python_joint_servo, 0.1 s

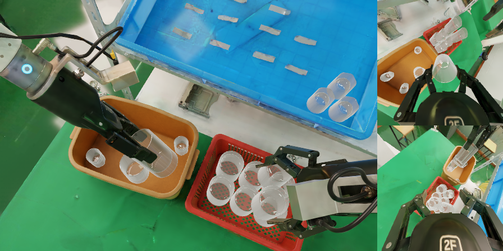R joints 137 -59 -104 37 -38 -99 -26, 395 -95 302, -12 60 -79, 82 51 26, 94. L joints -137 44 102 -51 44 91 -60, 409 145 273, 2 -63 -78, -59 -63 50, 66. Camera 248 -7 886, 36 13 -92, 35 -94 0
right.servo_j([2.389, -1.023, -1.810, 0.641, -0.663, -1.730, -0.461])
right.gripper.move(0.094)
left.servo_j([-2.393, 0.769, 1.785, -0.887, 0.774, 1.580, -1.050])
left.gripper.move(0.066)

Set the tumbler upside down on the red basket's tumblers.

right.servo_j([2.360, -0.952, -1.856, 0.659, -0.522, -1.728, -0.400])
right.gripper.move(0.095)
left.servo_j([-2.327, 0.669, 1.743, -0.912, 0.682, 1.579, -1.010])
left.gripper.move(0.025)
